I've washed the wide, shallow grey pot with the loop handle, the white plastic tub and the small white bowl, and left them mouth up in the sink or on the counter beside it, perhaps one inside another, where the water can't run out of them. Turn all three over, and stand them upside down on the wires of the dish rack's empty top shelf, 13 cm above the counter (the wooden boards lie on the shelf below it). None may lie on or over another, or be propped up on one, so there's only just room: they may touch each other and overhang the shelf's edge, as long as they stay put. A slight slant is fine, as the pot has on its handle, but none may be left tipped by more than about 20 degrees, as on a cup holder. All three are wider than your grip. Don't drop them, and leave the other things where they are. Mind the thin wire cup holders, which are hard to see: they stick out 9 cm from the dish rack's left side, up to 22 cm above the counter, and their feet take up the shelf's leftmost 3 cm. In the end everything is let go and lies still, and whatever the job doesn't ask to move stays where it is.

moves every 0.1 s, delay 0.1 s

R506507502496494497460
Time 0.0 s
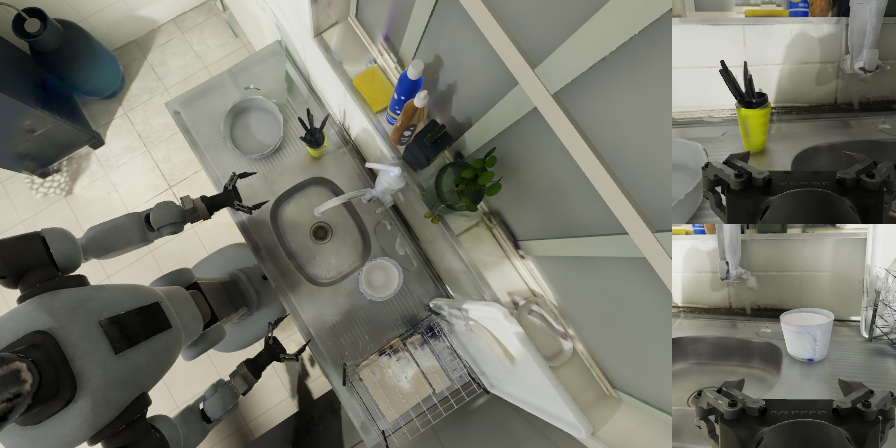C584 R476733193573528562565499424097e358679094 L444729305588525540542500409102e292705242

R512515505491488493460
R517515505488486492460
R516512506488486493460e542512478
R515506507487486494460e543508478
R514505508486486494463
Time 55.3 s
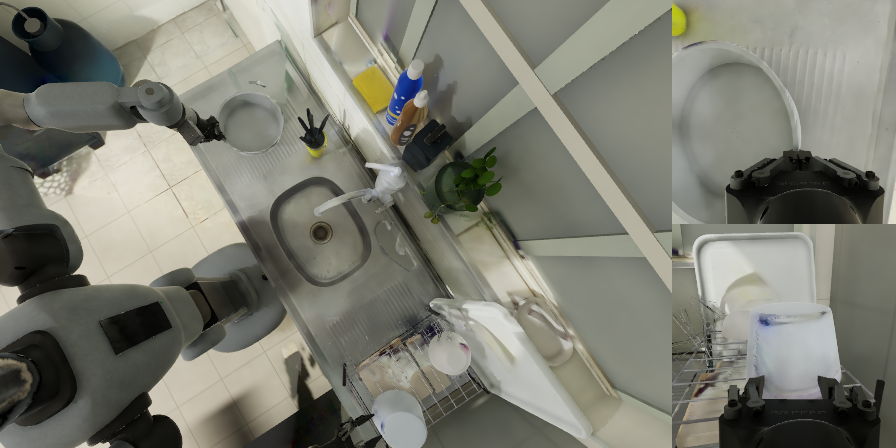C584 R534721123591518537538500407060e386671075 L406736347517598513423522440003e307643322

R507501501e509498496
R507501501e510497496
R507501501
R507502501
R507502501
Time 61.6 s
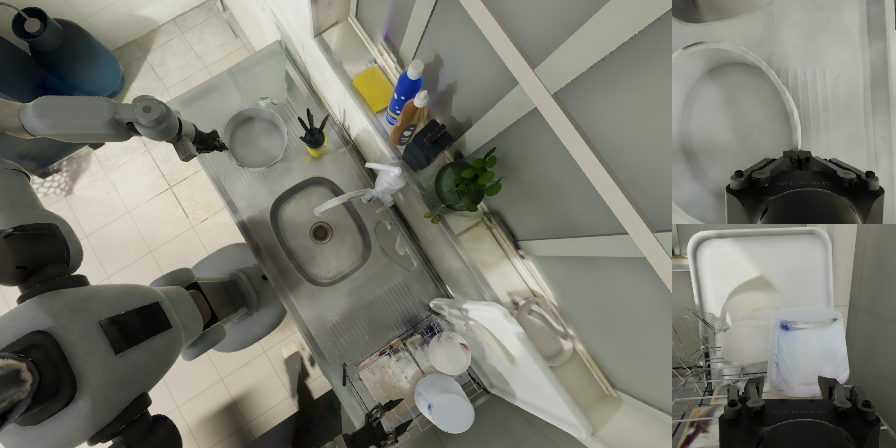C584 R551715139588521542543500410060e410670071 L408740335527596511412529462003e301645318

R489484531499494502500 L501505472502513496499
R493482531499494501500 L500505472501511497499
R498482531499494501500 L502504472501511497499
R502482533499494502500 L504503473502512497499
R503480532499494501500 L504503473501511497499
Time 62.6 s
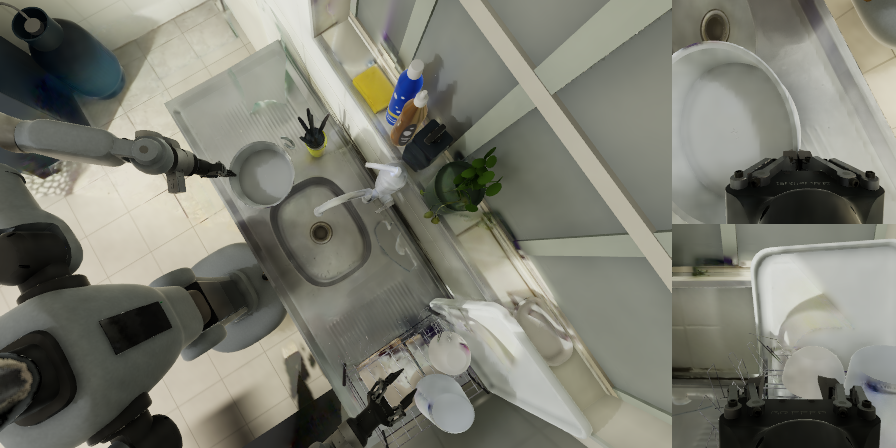C584 R553700168577531555558500419060e428659070 L417742314542590507409542502003e301644318

R506483532497494501500 L522500480503511497499
R503486534497494502500 L524501481503511497499
R501489536497494502500 L527502481504511497499
R500490535497494502500 L525502483504510497499
R495496534495494503500e529478509 L525503483504509497499
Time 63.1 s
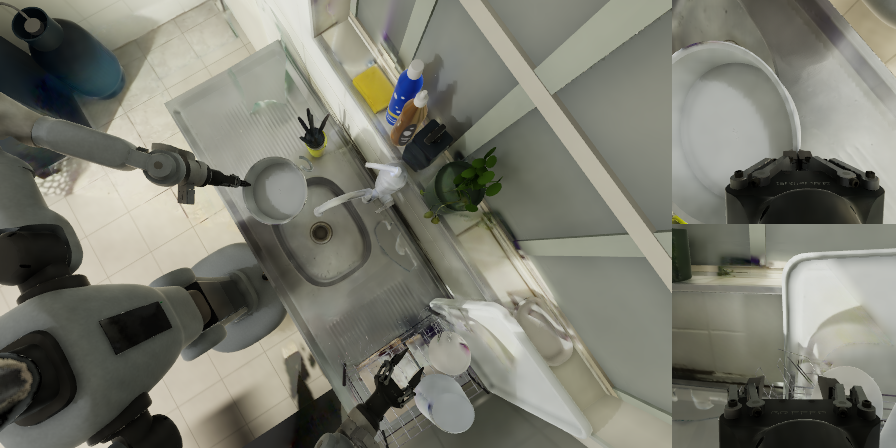C584 R555695184570538560565499424060e442651073 L431742306549587505414547522003e315642326

R493497535494494503500e530477511 L528505482505510498499
R490498535495494503500 L528505482504510498499
R488500533495494503500 L527505483504509498499
R485502533494493504500 L528506484505509498499
R484501534494493504500 L528505482505509497499e546491510
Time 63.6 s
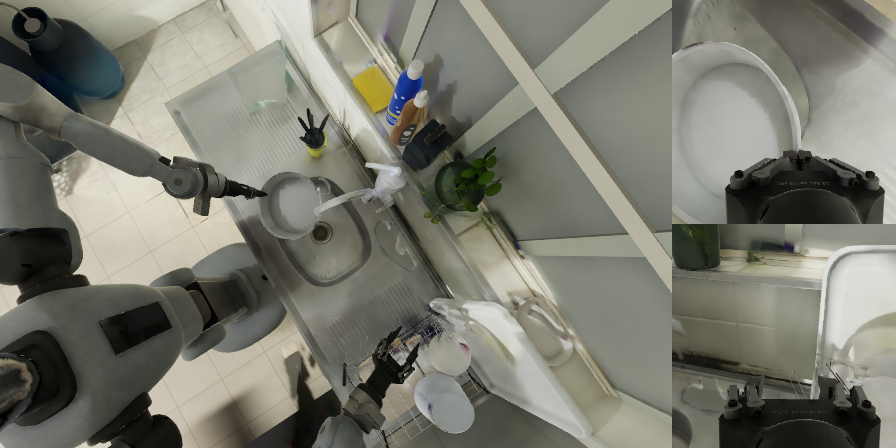C584 R549696200561549562573497431060e455642079 L446744297554584503422548540003e334640332

R483501532493493503500 L528505483505508497499e548490507
R481504531492493504500 L530503484506508498499
R481504530493493504500 L530502484506508498499
R480506529493493504500 L529500484505508497499
R478510526492494504500 L531499484505508497499
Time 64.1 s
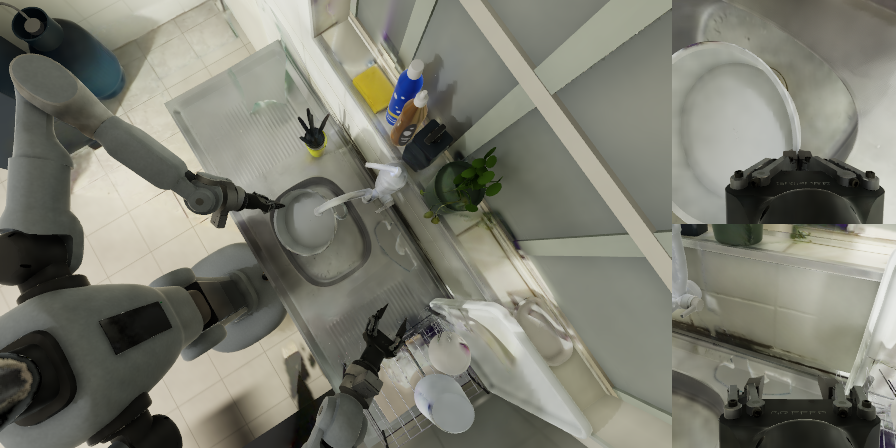C584 R541700213550562560580494440060e467635088 L461745288558582503431547556003e357637334

R479510525493494504500e520490520 L531498484505507497499
R477514524492493505500e520491521 L531496484505507497499
R477517522492494505500 L531496484506507497499e539493492
R478516521492494505500 L531495484506507497499e538492491
R477517520491494505500 L530495484505507497499
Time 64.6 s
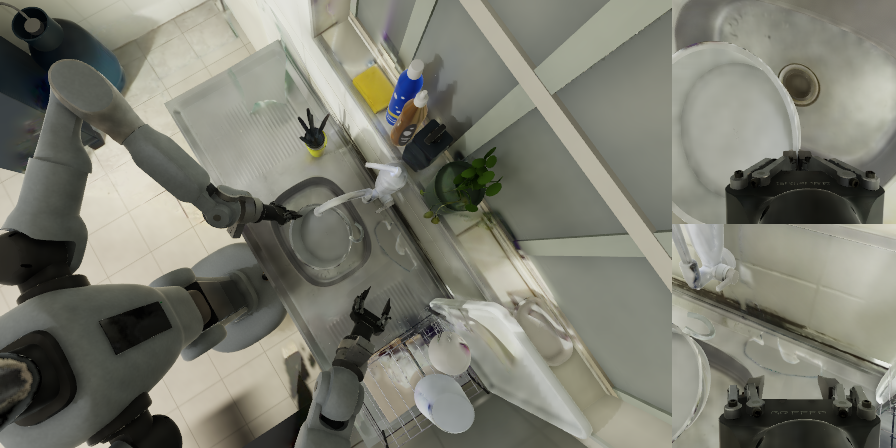C584 R530707223539573556585494448060e475629098 L475743279562579502441544568003e373636332

R479516520492494504500 L530495486505507497499
R480516518493495504500e516478531 L528494486505506497499
R487511511495497503500e510477524 L518496491503504498499
R490508508495497502500 L508499498
R489508508495497502500 L502500501
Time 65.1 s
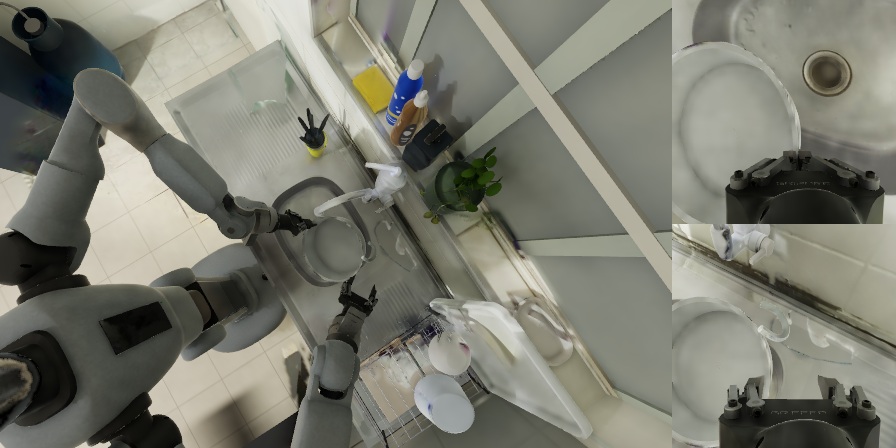C584 R522714230530582548589495455060e483620112 L485741274565576502449542575003e385635328

R489508508496497502500
R491507507497498502500e504479521
R493506506498498501500e502475521
R495504504497498500500
R494504503497498501500
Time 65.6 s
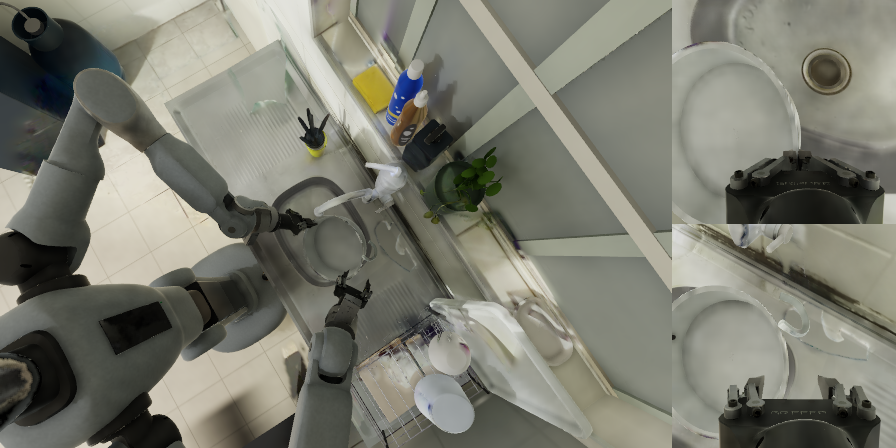C584 R518717233526585545590495457060e485613120 L486741274565576502449542575003e385635328

R495503504
R494504505499499501500e499481518
R494504504499499502500e498477521
hold
hold
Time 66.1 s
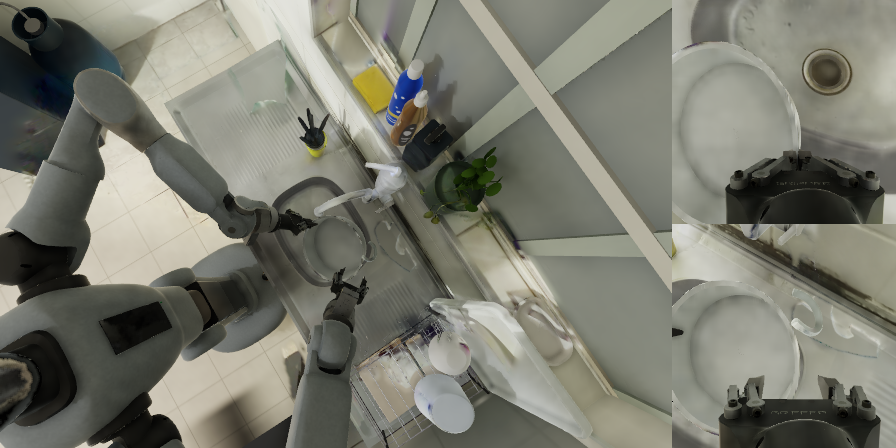C584 R516719234524587544591495459060e485608125 L486741274565576502449542575003e385635328

hold
hold
hold
hold
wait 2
R505505505500501500476
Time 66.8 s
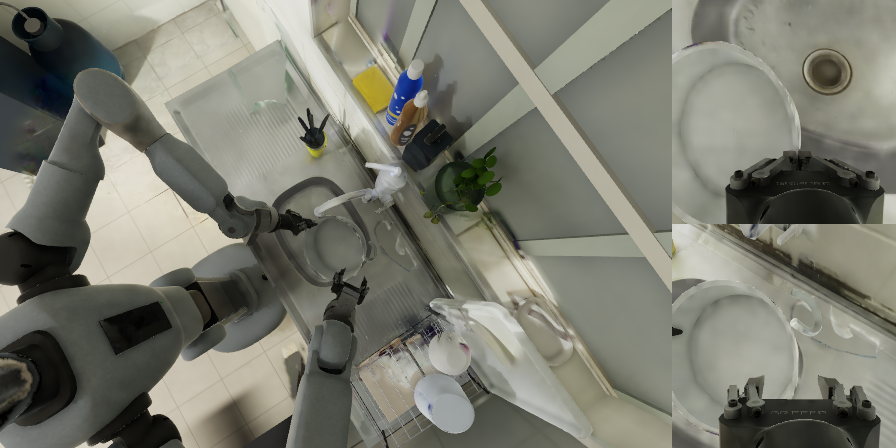C584 R516719235524587544591496459057e486607128 L486741274565576502449542575003e385635328

R511509510501502501476
R511515511500501501483
R508517509500500500495e506499522
R505516508e505498521
R503511502
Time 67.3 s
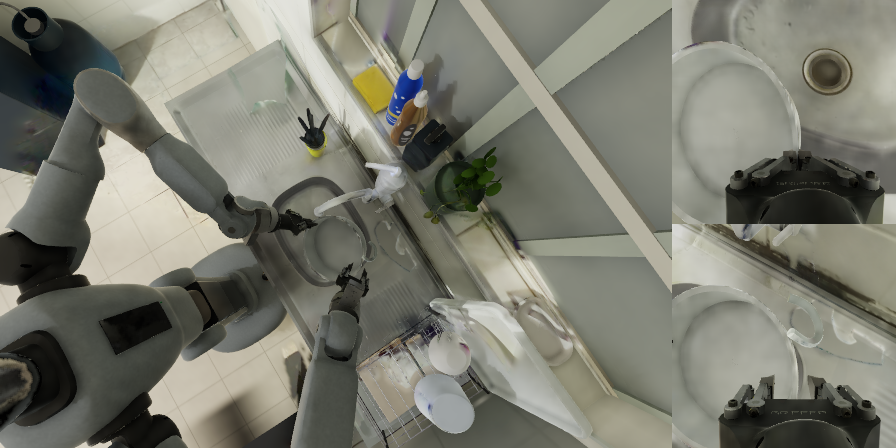C584 R520725240524586544591496459037e488608134 L486741274565576502449542575003e385635328

R503509502
R503509503
R502508503
R502507504e501498511
R502506504e501498512
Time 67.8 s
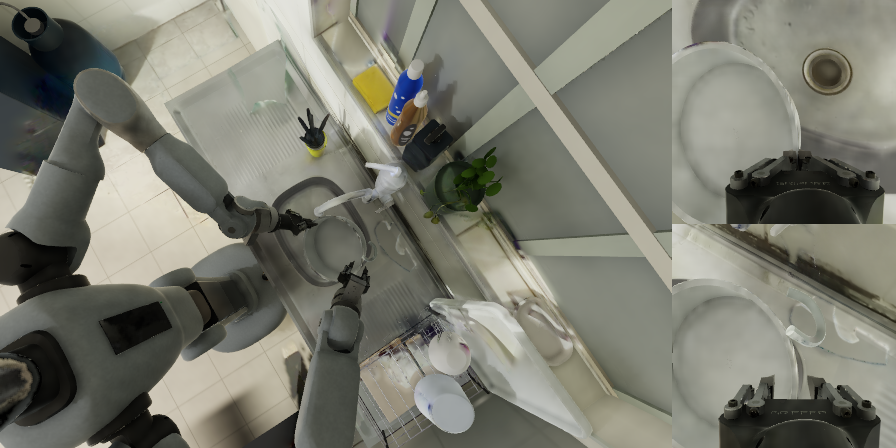C584 R521729241523586544591497458037e489609138 L486741274565576502449542575003e385635328

R503507502
R503507502
R501505501
R501502500
hold
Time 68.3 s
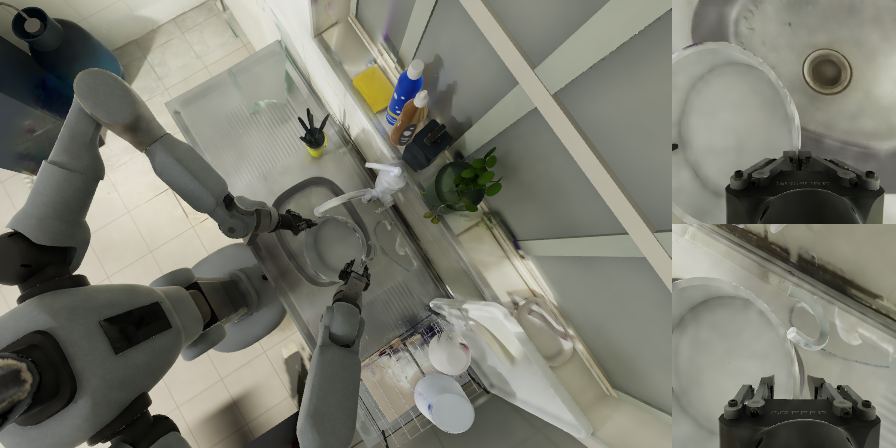C584 R522731242524587544591496458037e490609141 L486741274565576502449542575003e385635328

hold
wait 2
R500501500500500500464
R500501500500500500464
R500500500500500500476
R496499502500500501494
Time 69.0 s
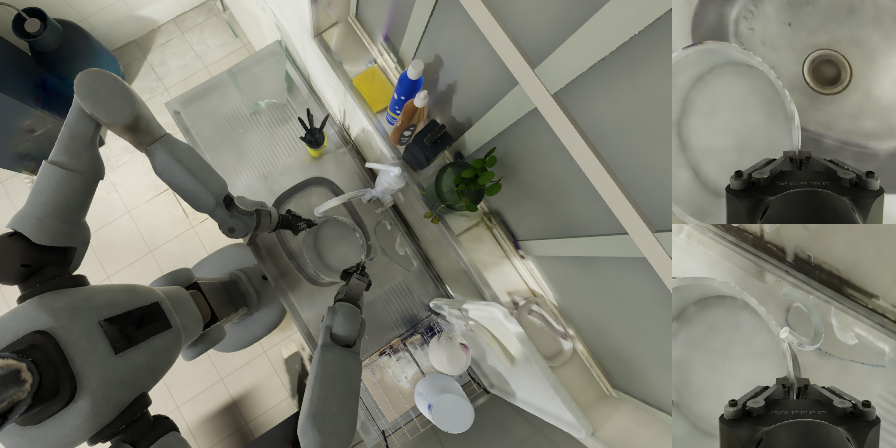C584 R523731241524587543591496458007e490609141 L486741274565576502449542575003e385635328

R496499502500500501494
R496499503500500500494
R496499503
R496499503
R496499503
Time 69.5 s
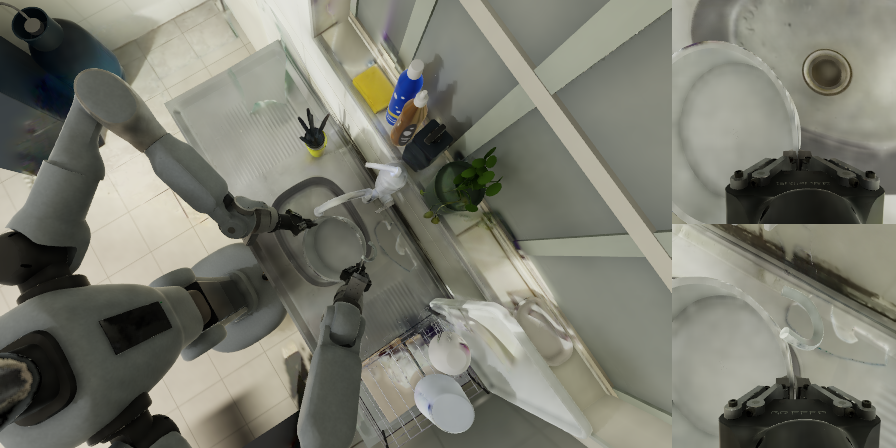C584 R523731241525587543590495457007e490609141 L485742274565576502449542575003e385635328

R496499503
R496499503
R496499503
R496499503
R496499503
R496499503 L501500501500500500535
R496499503 L501500501500500500535
R498499503 L500500500500500500526
R501498502 L498502501501500500508
R502498502 L497503501
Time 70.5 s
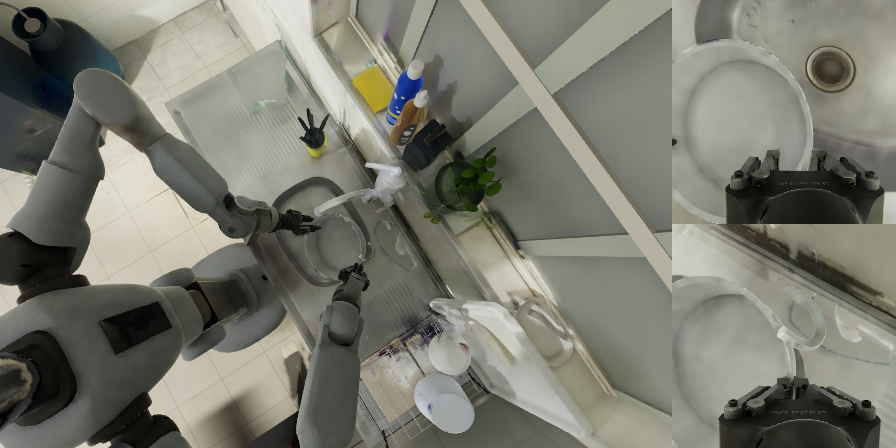C584 R521732242524587543591496458005e490609142 L487740274566575502450542575035e385635328

R502498501 L497504501
R501498501 L497503501
L497503501
L488490500
L480478500
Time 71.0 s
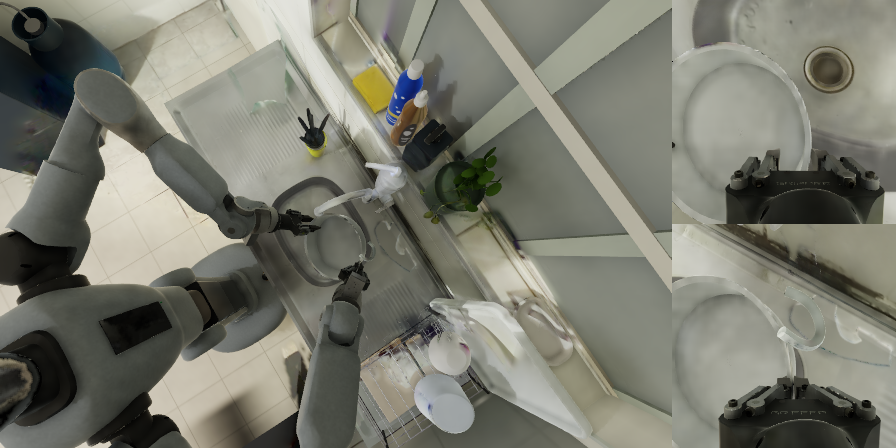C584 R521731242524587543591496458005e490609141 L483738274565576502449542576035e382633329

L484480499
L483481497
L478476499
L484480499
R507489497500496493496 L488491503
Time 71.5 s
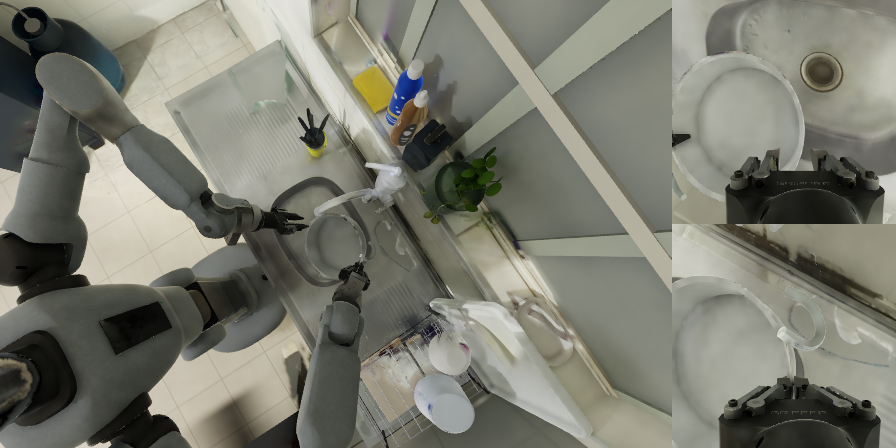C584 R522731242525586544591494459005e489607140 L475729274566575502450542576035e372628331

R513477495499493486496 L490496510500501501500
R515472493498493483496 L491495514
R513473493498493483496 L491495514500502499500e472501505
R513473493499493484496 L490496514e471502504
R514471493499493483496 L490496514499501500500
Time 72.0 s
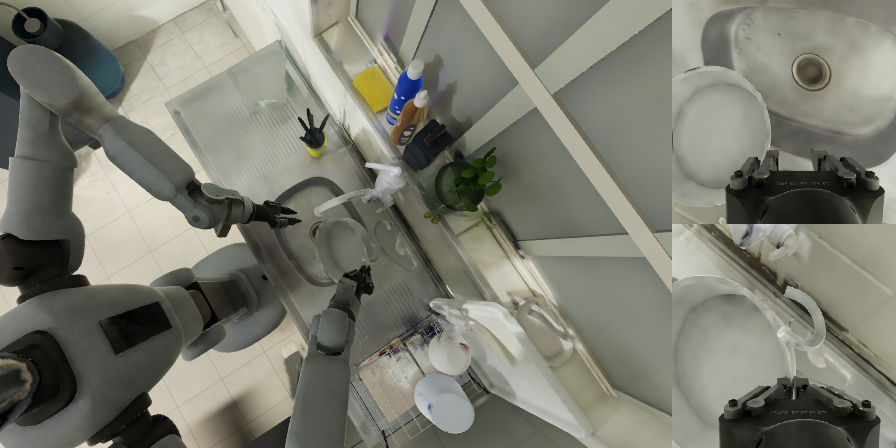C584 R529716240544577547590466472005e485602136 L470727280565576500451541577035e360627333

R515468494500493482496 L492494513
R514468495501493483496e492496480 L491495514500501499500
R513468494501493483496e492499477 L491495513500502499500
R513468494502494483496 L490496514
R512466495503494484496 L492495514500501500500
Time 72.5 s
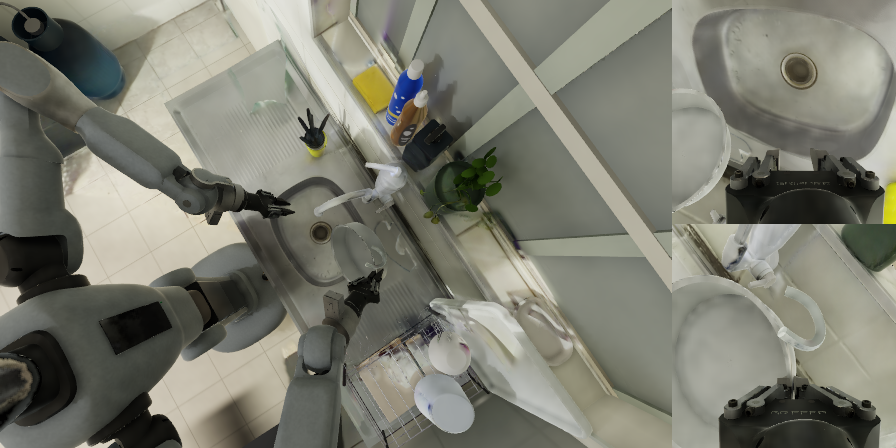C584 R536701238558561555579442481005e481599128 L465725287565576498453542578035e349628333

R513466495504494484496 L491496513500502500500
R509479496503497490496 L496496509
R509480495503497490496e496506484 L495497510
R510472496504495485496e495508479 L494496511500501499500
R510478495504498490496 L495497509
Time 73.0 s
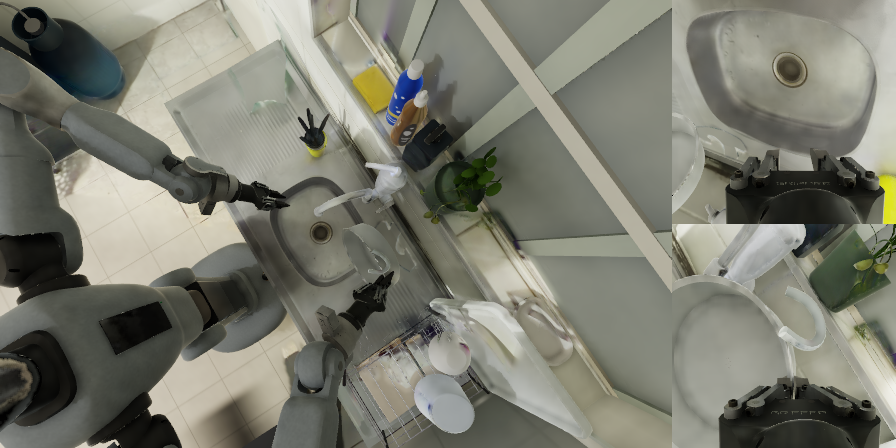C584 R541686236565541564564425483005e477599119 L461724292565576496456542579035e338630332

R508479495504497490496 L495497510
R509471495506494486496 L493496512500501500500
R513466491508495484496 L491495515500501500500
R514467489508495484496 L492495516500501499500
R514469488508495485496e495518477 L492495516500501499500
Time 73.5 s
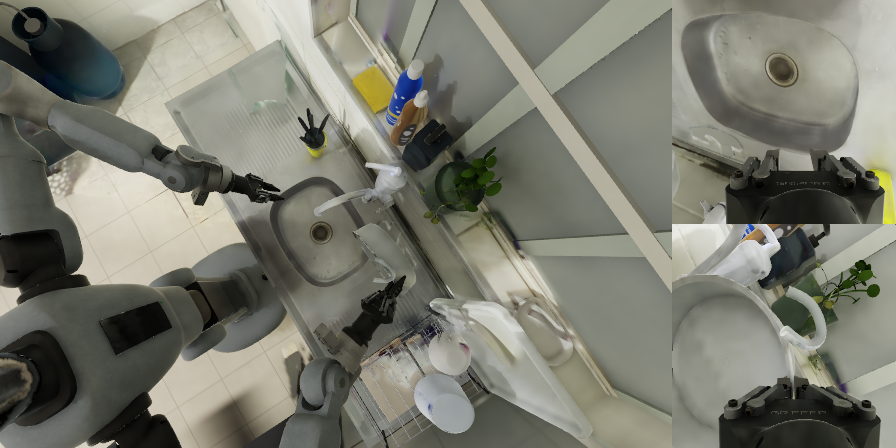C584 R544672235564518574547414480005e475603111 L457722297565576495458542580035e328632331

R514470486509496485496e496522477 L491496516500501500500
R513473482510496485496 L492495516500501499500
R511477480510495485496 L492495515500501499500
R511482475510496486496 L491496515
R510484472510496486496 L492495515500501500500
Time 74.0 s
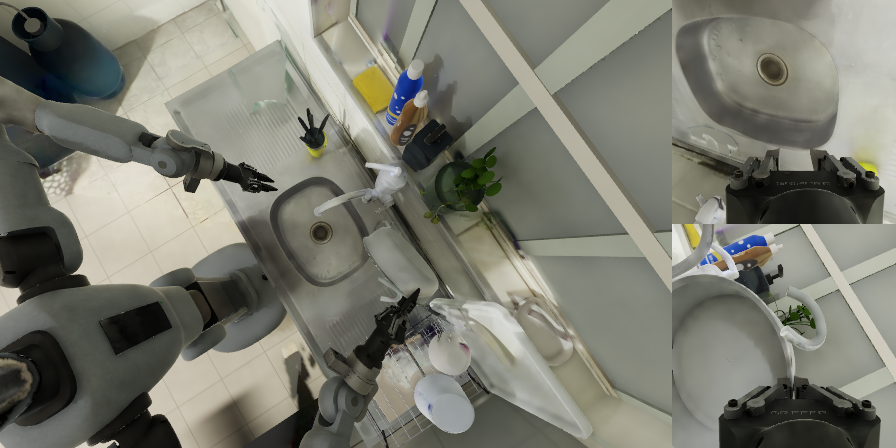C584 R548658227556487582526409468005e473613102 L452720303565576493460542581035e317638327

R507490466510497486496 L492495515
R504495461509498486496 L494494516501501499500
R504501472506500492496e496521487 L496496511
R499502473505501494496e492521484 L497496510
R490497469506501492496 L496496510500501499500
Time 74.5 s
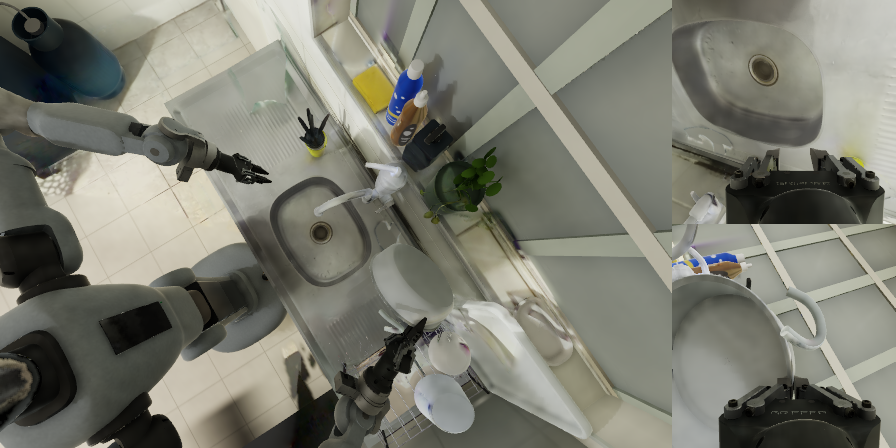C584 R547655213546466582509410457005e471623095 L448719309564576492461541583035e311642324

R490499463507503492496 L495495511
R496501477504502495496 L497496508
R494501478503503496496 L498496508
R488498471504505495496 L496496509500501499500
R487499464506507495496e466537469 L495496512
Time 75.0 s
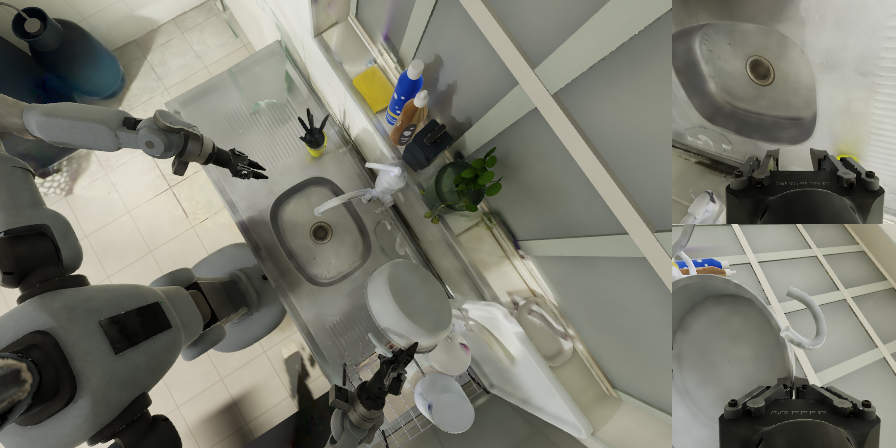C584 R543655199546455577497413450005e463634086 L446718312564576490463542583035e307645322

R491497478504504496496 L497497509
R491496477503506498496 L498496508
R486495472502508497496 L496496509500501500500
R485493463504511497496 L495496511
R490491475504508497496 L497497509
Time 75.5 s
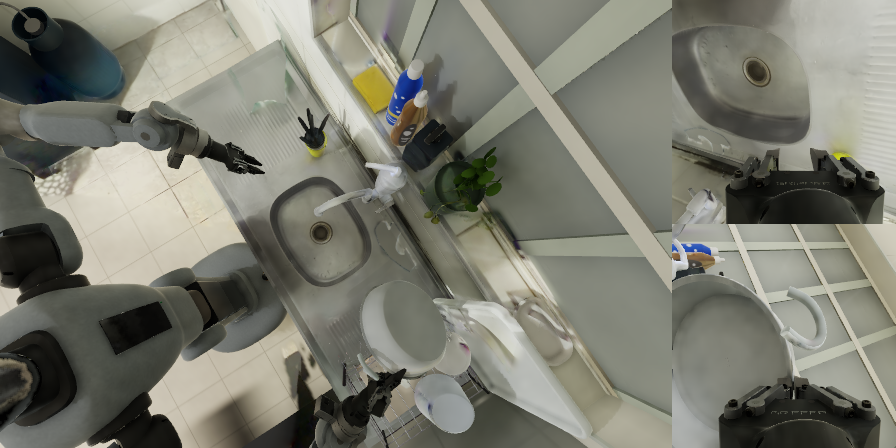C584 R536655185552450569487415449004e442654074 L443717316564576489464542584035e304647320

R489494476503508498496 L497497508
R486496471501510497496 L496496509500501499500
R485498464501512498496 L495495512
R490498479501507499497 L497497509
R490499479501507498496e479500497 L497497508
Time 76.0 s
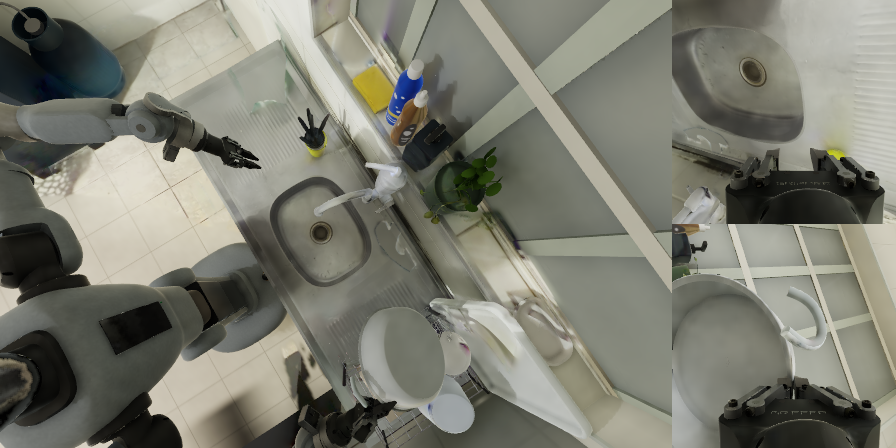C584 R531654172561447559476417450004e421665070 L441716319564576489465542584035e301649318

R488500472501510497497e474499497 L495496509500501500500
R487502464501512497497 L495496512
R491501480501507498497 L498497509
R492503480501507497497 L497497508500500499500
R489506473500509496497 L495496509
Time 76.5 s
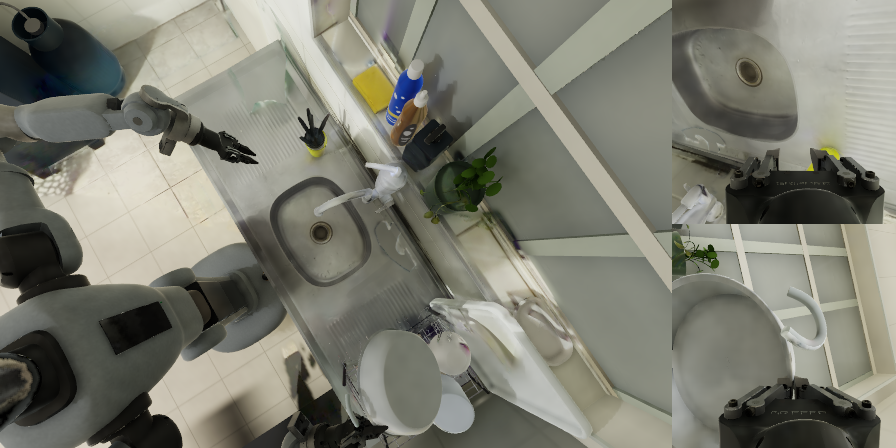C584 R526655158567443548463419455004e409666070 L439715323564576487467542584035e300650317

R490511465500511497497 L493497512500501499500
R494507478500507498497e490497500 L496499508
R494509480500507497497e495497499 L496499508
R491513476500508496497 L495497508
R491519469500509496497 L494497511501501500500
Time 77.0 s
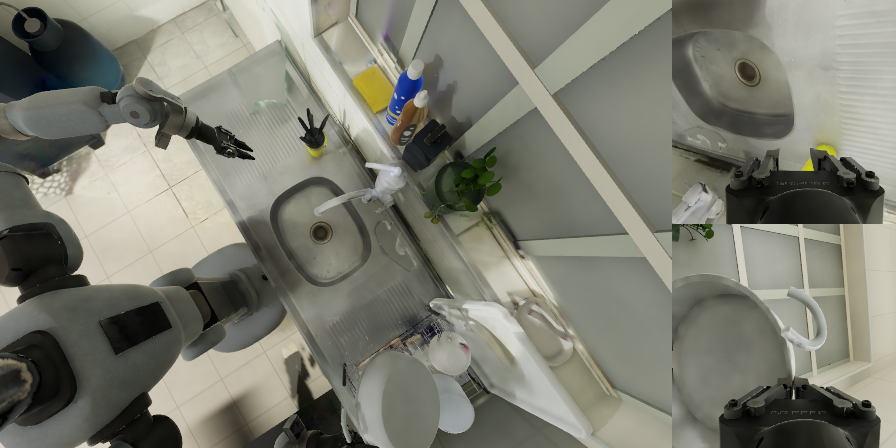C584 R523660146570440539454421460004e403667070 L436714326564575486468542585035e298647316

R494513479500506497497 L495498508
R494515482500506497497 L496498508
R491519479499507495497 L495497509
R492523475499508496497 L494497511
R495516484499505498497 L495498509500500500500
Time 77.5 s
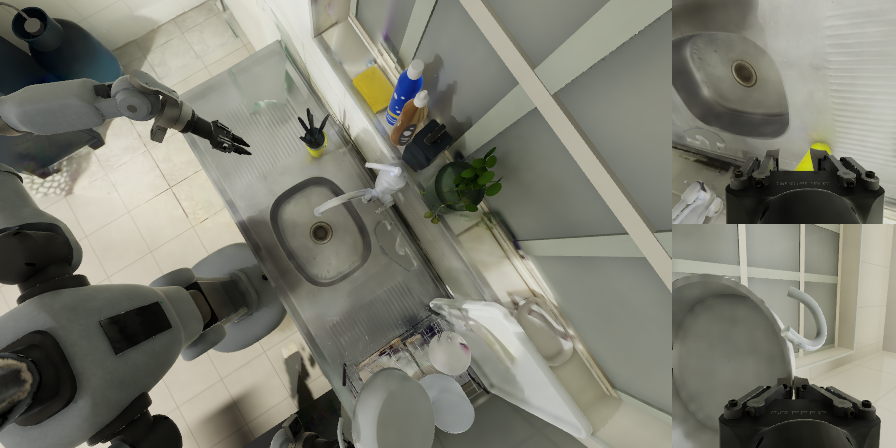C584 R520671133571436530444423468004e398673073 L434713330564576486469542585035e297642316

R496512489499503498497e488517509 L496498507
R495511490499503497497e486521511 L496498507
R497512487500505498497 L496498507
R497509491500503498497 L497499506500501500500
R496507494500502498497 L497499505
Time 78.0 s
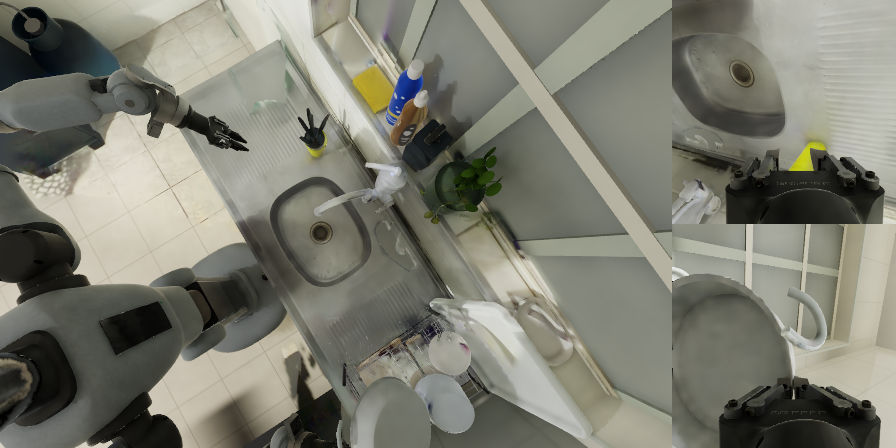C584 R519677128570434527441425472004e393680077 L432712332564576485470542586035e297640315

R496506495500502498497e489516510 L498499505
R497505496e487518512 L498498504
R498503494500502498497 L498499504
R498502495499502498497 L498499504
R497503495500502498497 L498499504
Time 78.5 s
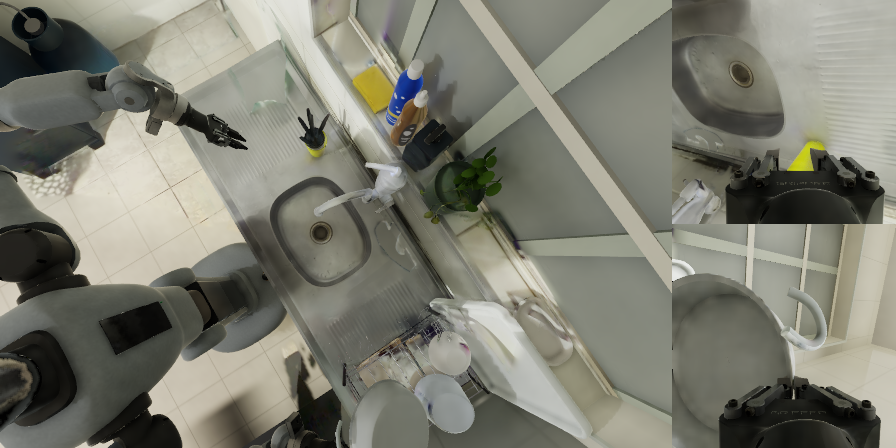C584 R518680126570433526439425473004e391685080 L432712332564575485471542586035e297639315

R497501498e491512510 L498499504
R498499500e492510509 L499499503
R499497499 L499499502
R499496501 L499499502
R499497501 L499499502
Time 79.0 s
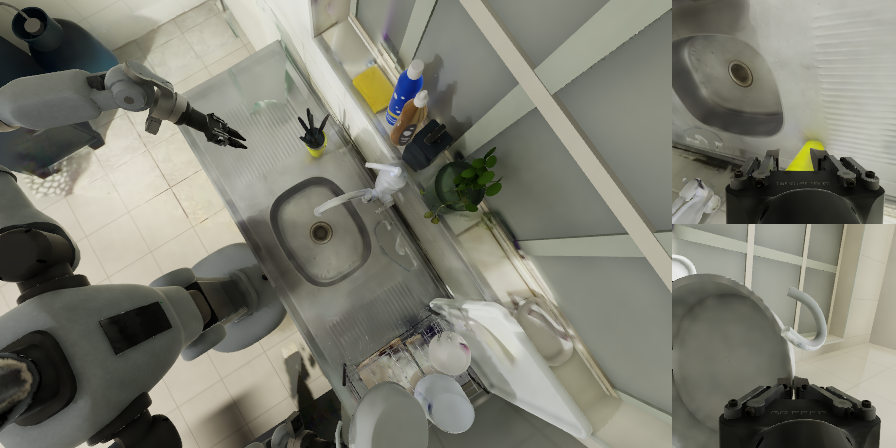C584 R518681125570433525438426474004e389688082 L431712333564575485470542586035e297639315

R498498501
R499498501
R499498501
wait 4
R502512500498499499497
R505524500497498499497
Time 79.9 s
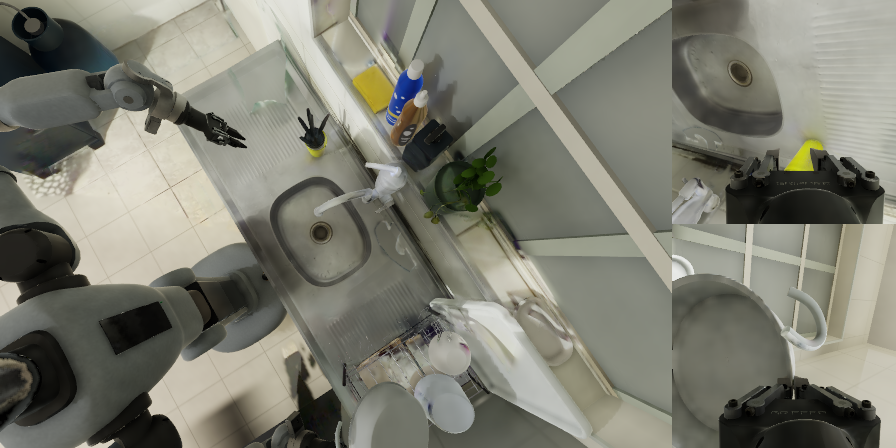C584 R517681126568432526437427474004e390689083 L431712333564575485470542586035e296639315

R509533498497498500497
R508532497498498499497e509523514
R508531497498499499497e506525518
R507530495498500500497
R501526495
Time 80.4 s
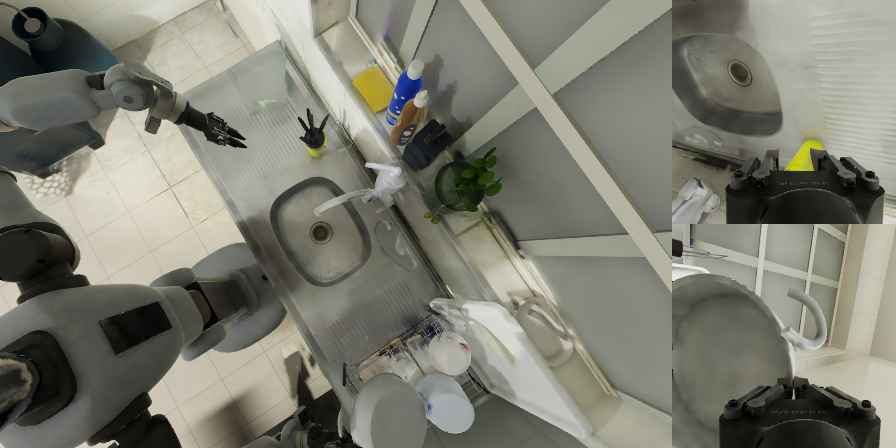C584 R520696125566432532437427475004e394697088 L431712333564575485470542586035e296639315

R495522495e495515514
R493519495e491517517
R495519493
R497519494
R499517496e494511512
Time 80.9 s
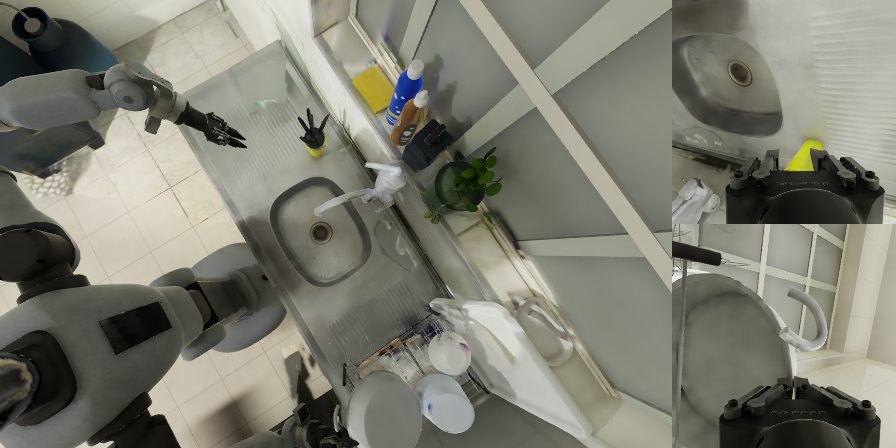C584 R517702124564430533435428475005e394703093 L431712333564575485470542586035e296639315

R500517497500501503496e492512515
R500517496500501503496
R500518497500501503495
R499519497500501503495e494509512
R499519498499501504495e493510514
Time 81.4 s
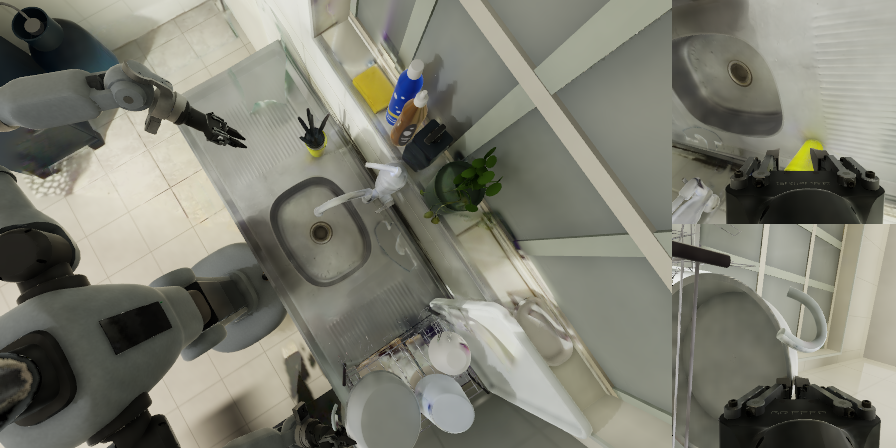C584 R515705123563430532434429475007e393706097 L431712333564575485470542586035e296639315

R500518497499501504494
R501514498500501504494
R502512499500501503493
R502512500500500503493
R502511500499500503493
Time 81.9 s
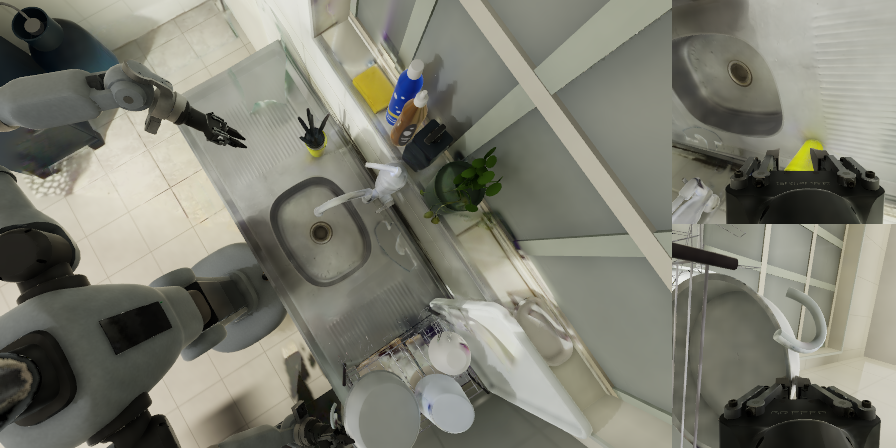C584 R515706123564430532434429475008e392708099 L431712333564575485470542586035e296639315

R502511500499500504493
R502511500499500504493
R501509500
R500506500
R500504501
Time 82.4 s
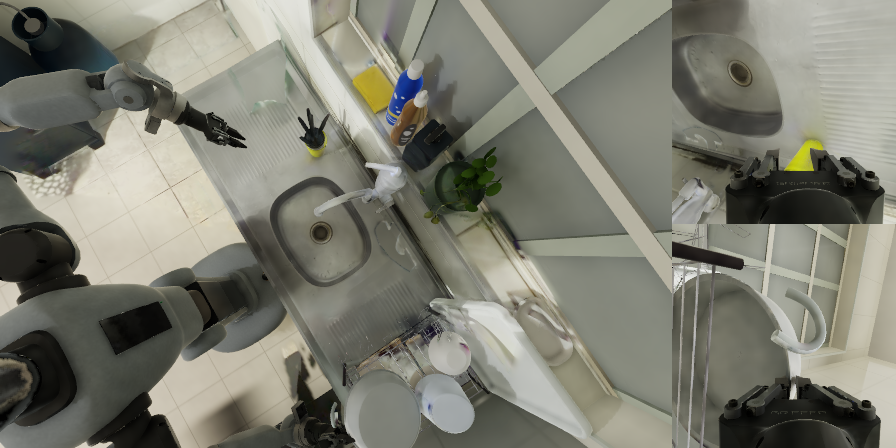C584 R516708122566432532436427475010e391708099 L431712333564575485470542586035e296639315

R500503501
hold
hold
hold
R497506495499496503540
R495511490497492506540
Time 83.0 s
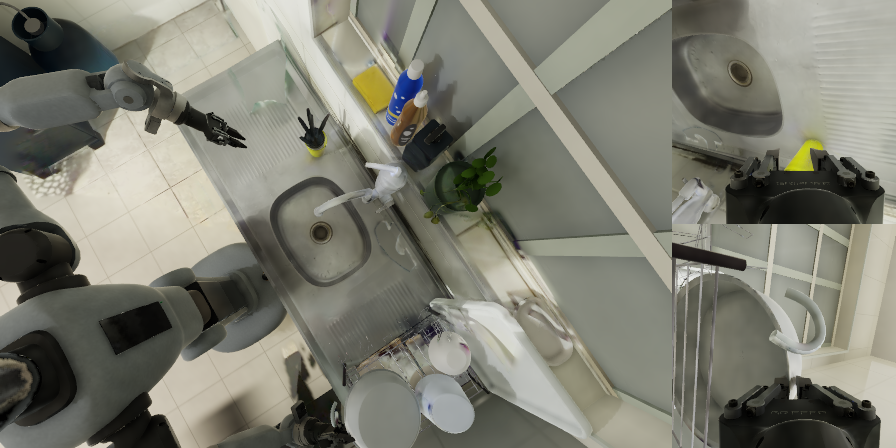C584 R515711123567434534440425474017e390707098 L431712333564575485470542586035e296639315

R494510488496494507540
R495505491496497506523e487491494
R492507492497499504511e486497502
R491509491498501502500
R486511489499501502500
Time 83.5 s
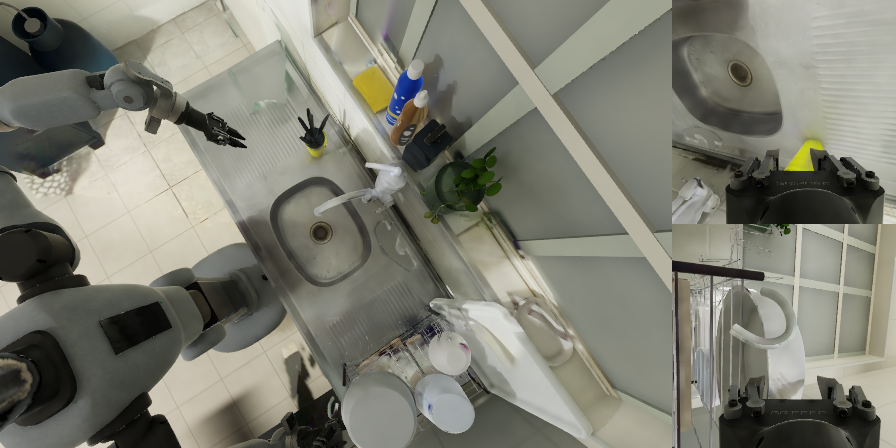C584 R511721118573448543453415477059e385701094 L431712333564575485470542586035e296639315

R482511487499501502500
R476505484497501505500
R475497484496500506500
R478491486497500505500
R484489490498500504500e479481496
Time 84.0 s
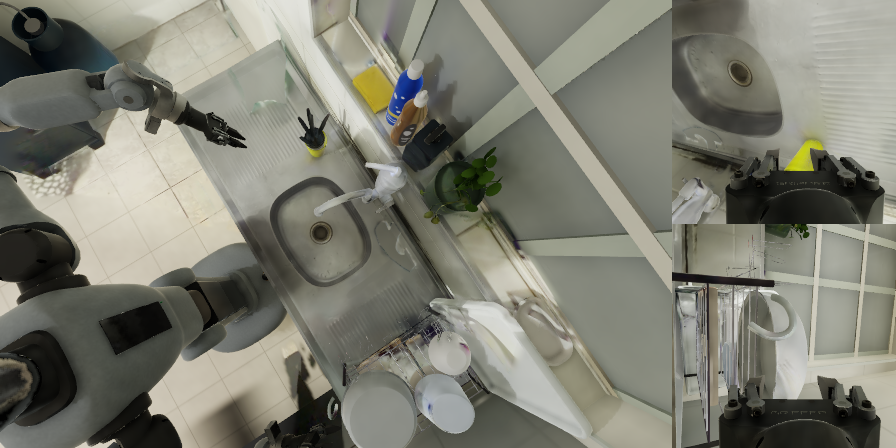C584 R500726112579459546464409482059e377694092 L431712333564575485470542586035e296639315

R487488492498500503500
R489487493498501501500
R492488495498501500500
R494489496499500500500
R496489496500500500500
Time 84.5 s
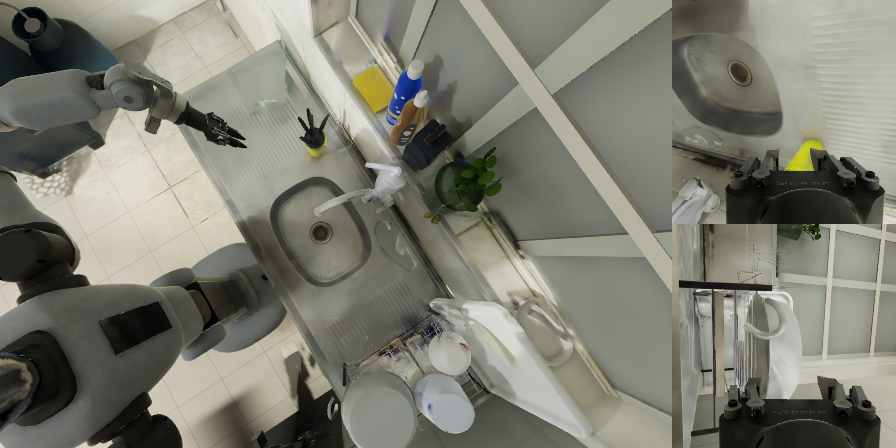C584 R494725109582468547471405486059e369686090 L431712333564575485470542586035e296639315

R496489496499500500500
R496489496
R496489496500500500500
R498490498e499491495
R501490499e502495496
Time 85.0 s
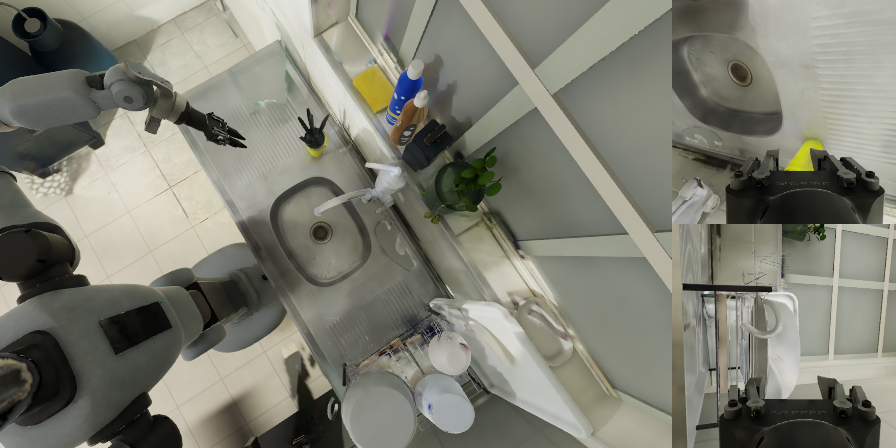C584 R491725107583472547475404487059e367682089 L431712333564575485470542586035e296639315

R503490501500500497500
R503490500500500497500
R502491500501500497500
R503491500501500497500
R503493500
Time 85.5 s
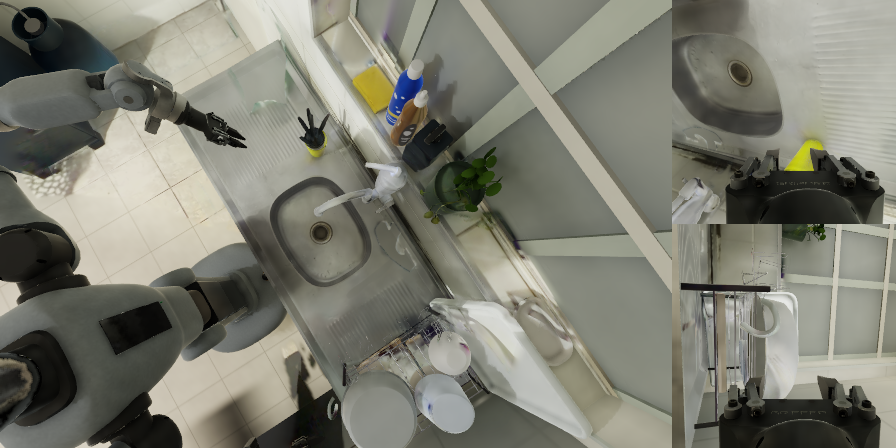C584 R491723108583471548474404487059e367681088 L431712333564575485470542586035e296639315

R502495500
R500497500
hold
hold
hold
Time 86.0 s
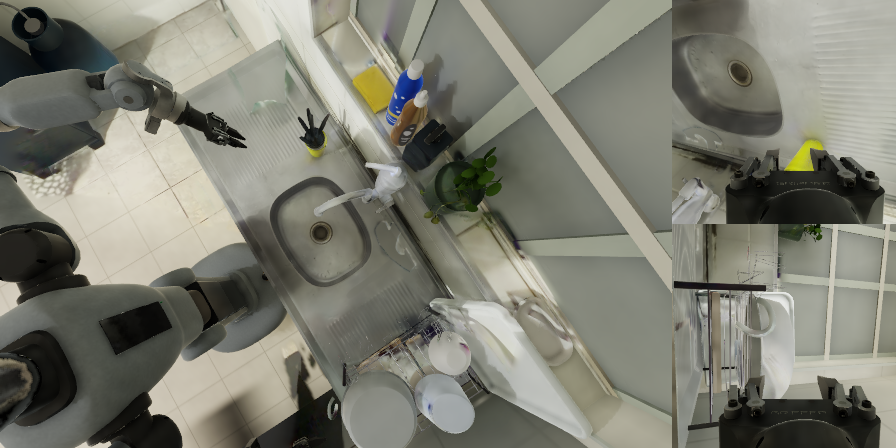C584 R491723108583470548473405487059e367681088 L431712333564575485470542586035e296639315

hold
hold
hold
hold
hold
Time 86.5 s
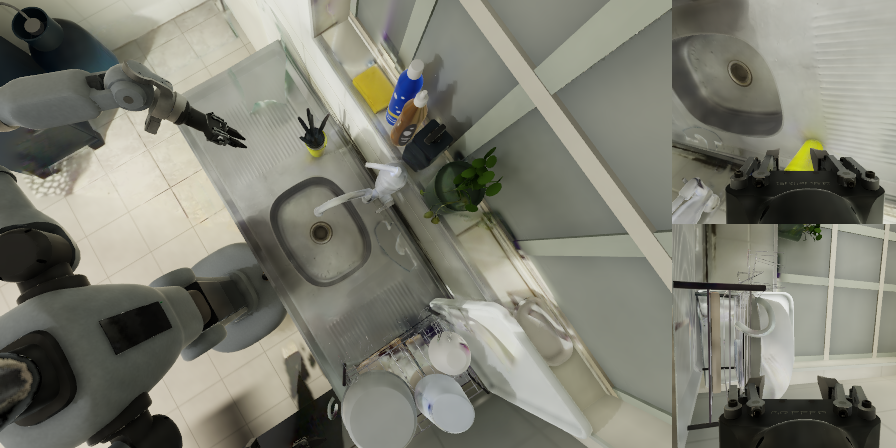C584 R491722108583470547472405487059e367681088 L431712333564575485470542586035e296639315

hold
hold
hold
hold
hold
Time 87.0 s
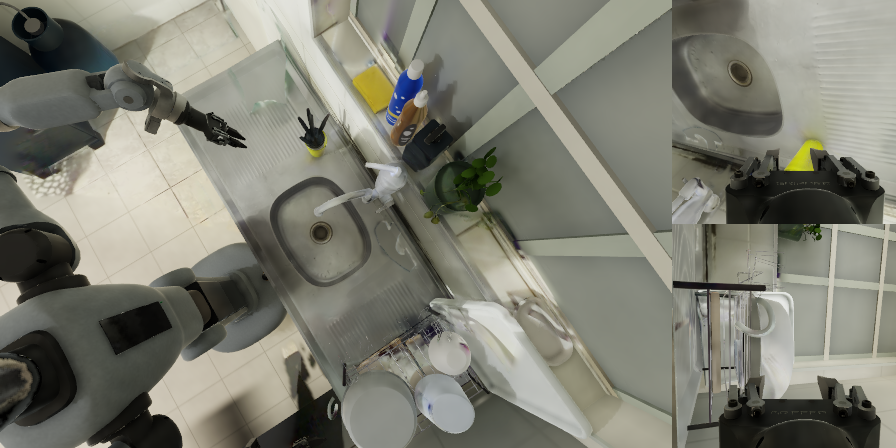C584 R491722108583470547472405487059e367681088 L431712333564575485470542586035e296639315

done
